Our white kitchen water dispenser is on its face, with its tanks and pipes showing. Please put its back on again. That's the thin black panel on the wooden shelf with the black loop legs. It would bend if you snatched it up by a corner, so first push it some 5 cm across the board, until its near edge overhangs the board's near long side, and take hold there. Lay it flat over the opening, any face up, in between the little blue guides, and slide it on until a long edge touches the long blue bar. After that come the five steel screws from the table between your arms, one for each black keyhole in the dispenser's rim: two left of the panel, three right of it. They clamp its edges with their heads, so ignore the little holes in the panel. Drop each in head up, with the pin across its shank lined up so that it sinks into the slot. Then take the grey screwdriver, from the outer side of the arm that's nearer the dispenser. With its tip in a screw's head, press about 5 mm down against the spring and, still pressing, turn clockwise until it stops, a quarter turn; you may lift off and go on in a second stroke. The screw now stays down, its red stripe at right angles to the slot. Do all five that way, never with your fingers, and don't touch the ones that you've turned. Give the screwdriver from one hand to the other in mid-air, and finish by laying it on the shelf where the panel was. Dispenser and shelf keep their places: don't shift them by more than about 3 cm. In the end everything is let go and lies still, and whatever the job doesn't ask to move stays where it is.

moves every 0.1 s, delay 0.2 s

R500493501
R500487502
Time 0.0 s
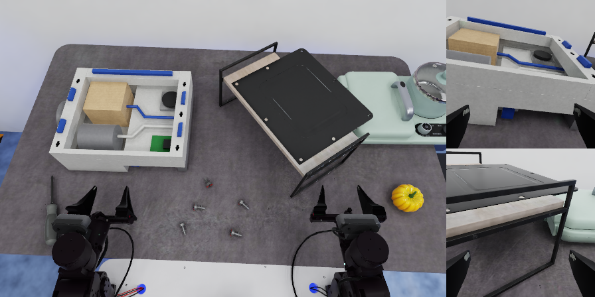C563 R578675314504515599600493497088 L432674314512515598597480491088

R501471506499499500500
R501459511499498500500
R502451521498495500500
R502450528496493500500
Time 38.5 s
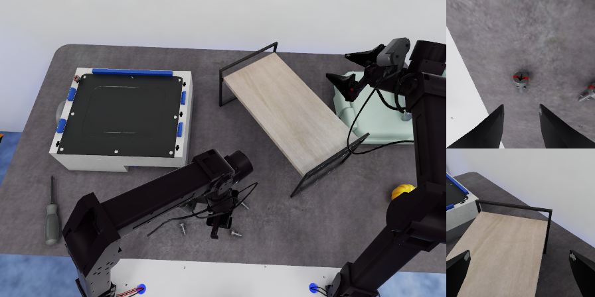C563 R573635380430535563568503573088 L508695294517595474523522595030

L502509495497498500500
L499503496
L498499496
L498499496
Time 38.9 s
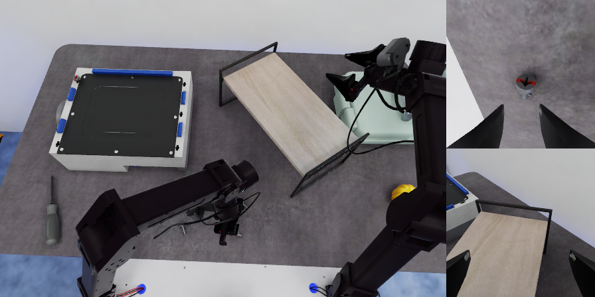C563 R573635380430535563568503573088 L510700292518594472520525595030

L498499496
L497499496
L497499497
L498499498
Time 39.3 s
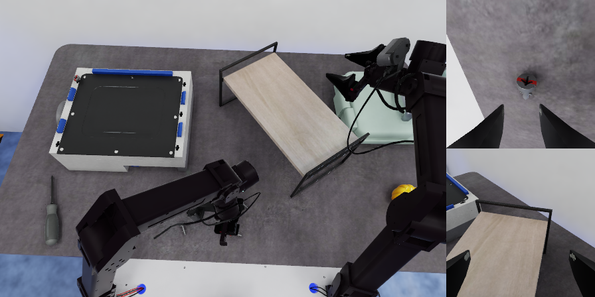C563 R573635380430535563568503573088 L510700292518594471520525595030

hold
hold
hold
hold
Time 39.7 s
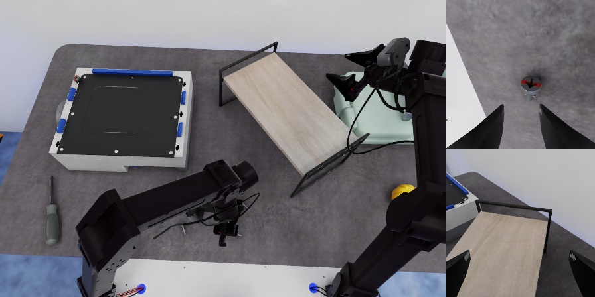C563 R573635380430535563568503573088 L510700291518594470520526594030

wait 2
L500504500
L500508500500501500500
L500513501
L501515502
L501515501
L501512501
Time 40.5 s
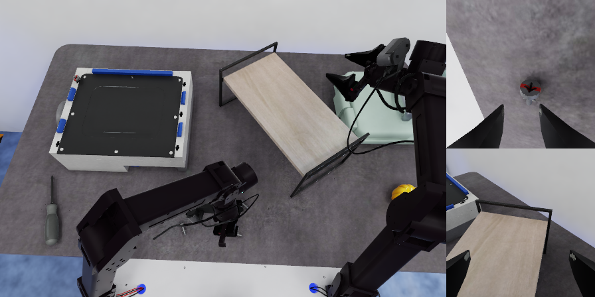C563 R573635380430535563568503573088 L509703291518594470520527594030

L501510501500502500500
L501510501
L500510501
L501510501
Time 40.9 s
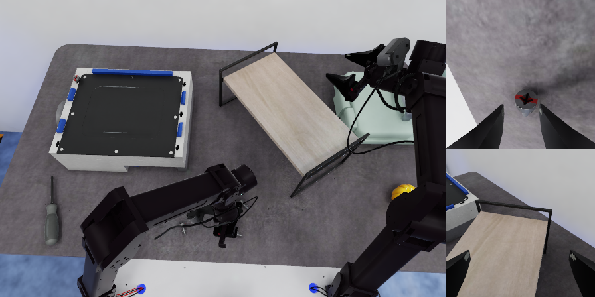C563 R573635380430535563568503573088 L509706291517594469520527594030

L500508501
L500506501500501500470
L500504500500501500470
L500503500500501500482
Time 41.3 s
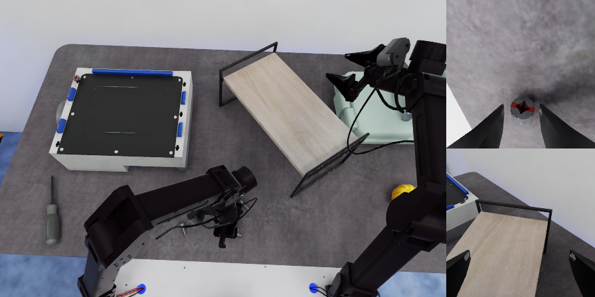C563 R573635380430535563568503573088 L510708291517594470521527594020

L500503500501501500482
L500503500501501500482
L500503500
L500503501
L500503501
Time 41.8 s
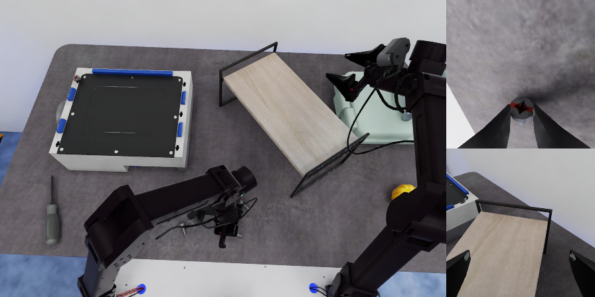C563 R573635380430535563568503573088 L510708291518593469521527594019

L500502500
L499502500
L499502500
L500502501
L500502501
L500502500
L499496502501501499490
L498490505
L495477513503506495490
L493463520504509491490
L491453531507516486490
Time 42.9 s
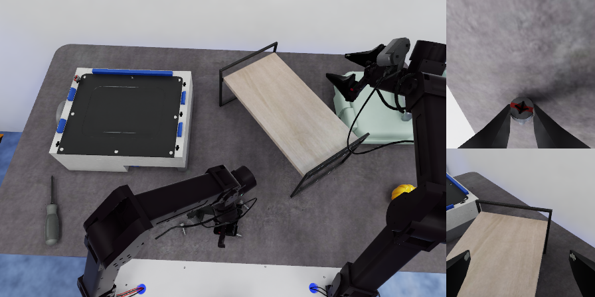C563 R573635380430535563568503573088 L509706293518594470525525594019

L488451537509521483490
L484453544513526480490
L483456547516528478490
L483460551520531478490
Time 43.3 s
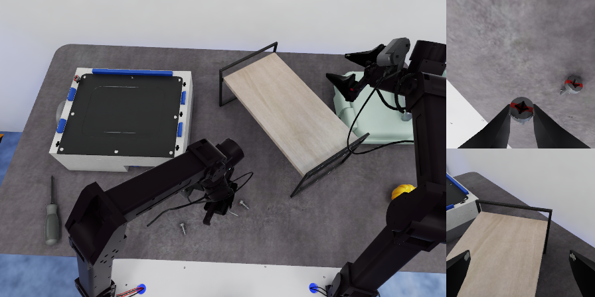C563 R573635380430535563568503573088 L505690307531592476548507588019

L483463552523532478490
L482467554527532479490
L482470555529532480490
L483471558533532482490
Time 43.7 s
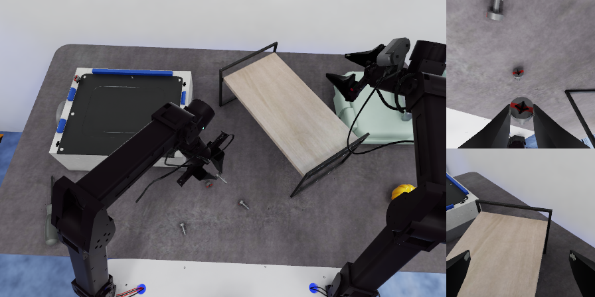C563 R573635380430535563568503573088 L498677328548587486572471563019

L484472559536532483490
L483474559539532485490
L483475559542531487490
L483477561545530490490
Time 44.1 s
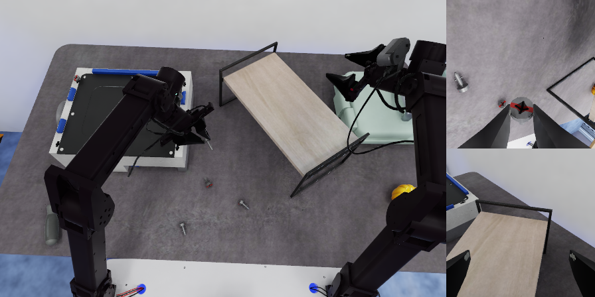C563 R573635380430535563568503573088 L490669351562579499578439515019

L483478563547529492490
L483482563549528495490
L482485562550527498490
L484491560550525501490
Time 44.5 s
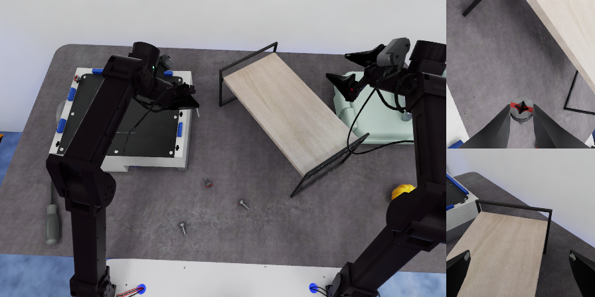C563 R573635380430535563568503573088 L482664375571569517568441456019

L485497557549523502490
L488503546541518503490
L491506536534515503490
L496503522522510501490
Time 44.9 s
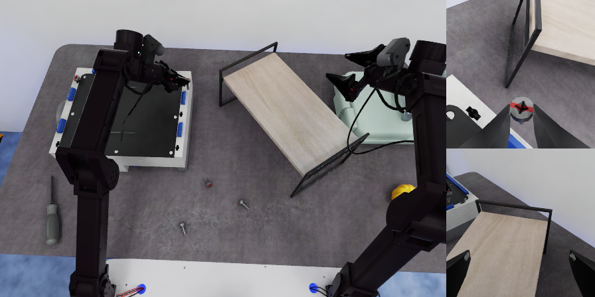C563 R573635380430535563568503573088 L475667396575558533552479417019

L500501513514507499490
L502496505508504498490
L502494502505503498490
L502491500503502498490
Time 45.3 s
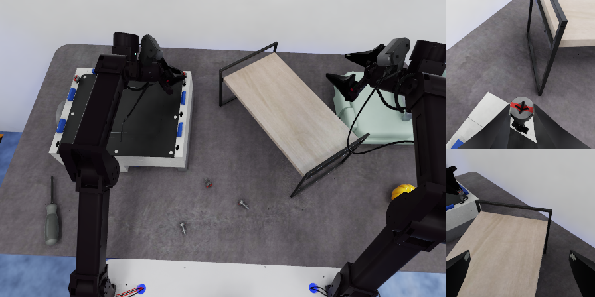C563 R573635380430535563568503573088 L474671402576554537546496411019

L502488500503502498490
L502490500503502498490
L501491500502502498490
L501495500
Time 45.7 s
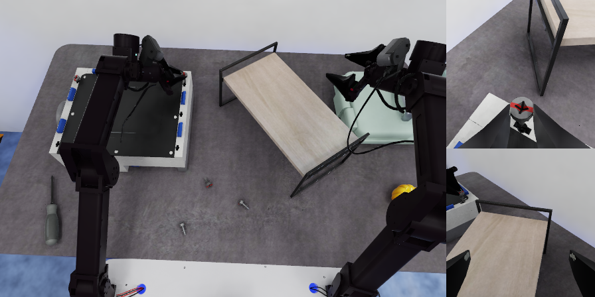C563 R573635380430535563568503573088 L474670402576553537545498411019

L500497500
hold
hold
hold
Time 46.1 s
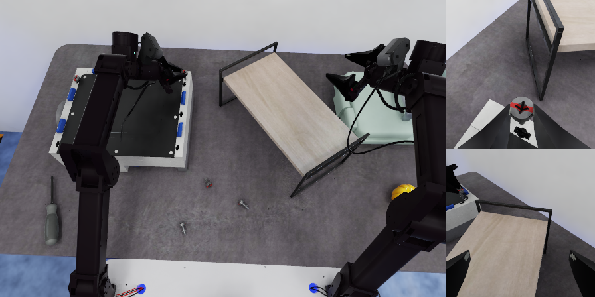C563 R573635380430535563568503573088 L474668402577552537544498410019

hold
hold
hold
hold
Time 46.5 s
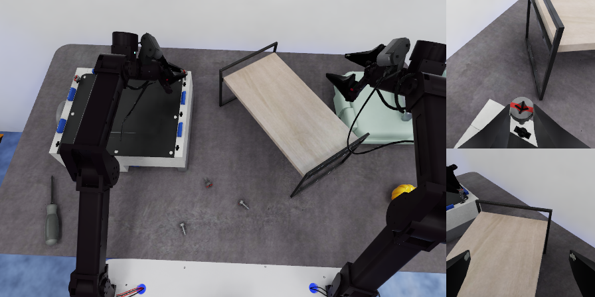C563 R573635380430535563568503573088 L474668402577552537544498410019

L499501499
L497503498
L496505497
L496502498
L498497500503500500490
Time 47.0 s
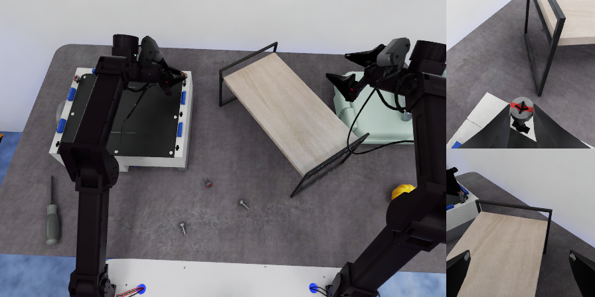C563 R573635380430535563568503573088 L473672401577553535544495410019

L500499500
L500502500
L500504500
L500504500
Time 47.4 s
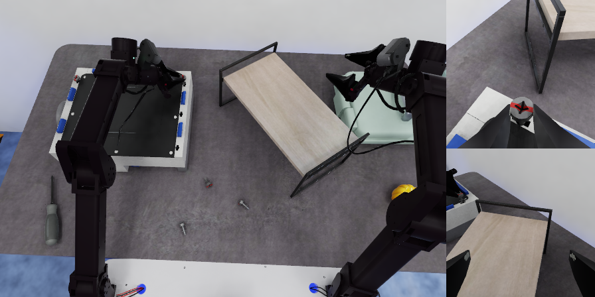C563 R573635380430535563568503573088 L473672401578552536544498410019

L500505500
L499507499
L499505499
hold
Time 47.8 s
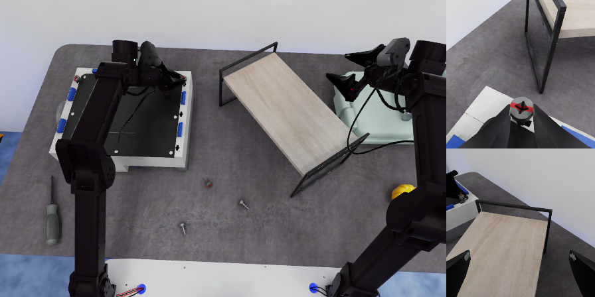C563 R573635380430535563568503573088 L473675401578551536543498410019

hold
hold
hold
hold
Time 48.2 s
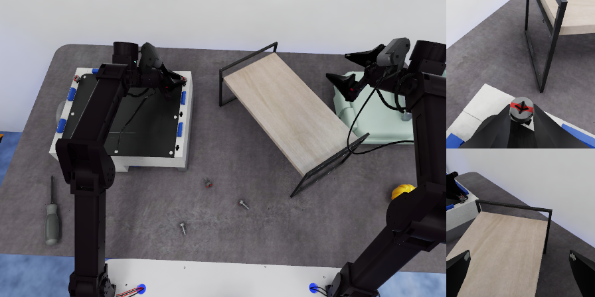C563 R573635380430535563568503573088 L473675401578551537544499410019

hold
hold
L499500500499499500514
L499500500500500500512
L499500500500500499510
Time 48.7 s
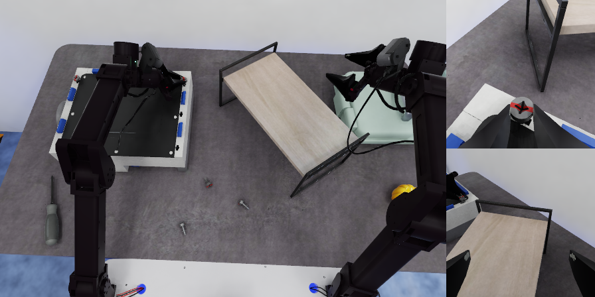C563 R573635380430535563568503573088 L473675401577552537544499410020

L501498502
L503497501
L503497501
L503497500
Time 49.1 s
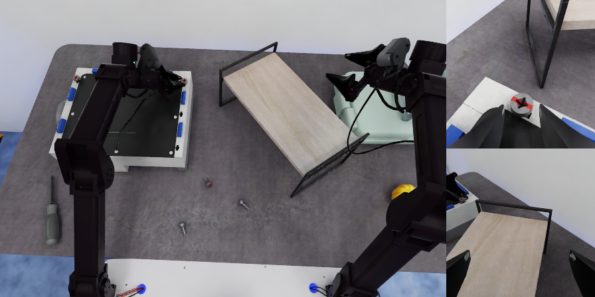C563 R573635380430535563568503573088 L472676401577552537545498411030

L502498500
L501495499
L500493497499500500500
L503491487490497499500
